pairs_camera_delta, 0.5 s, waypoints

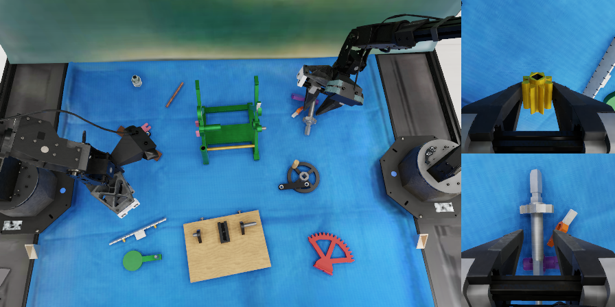R 215 -117 839, -33 62 71, -94 -30 -17, 31. L -251 85 723, 1 36 93, 65 70 -28, 27. Camera 771, 0 -36 -93

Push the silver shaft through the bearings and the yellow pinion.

R: position x=-1 y=+4 z=+1 rotation rx=-0.3 ry=-0.2 rz=-1.0 grip=-1 | L: grip=-12
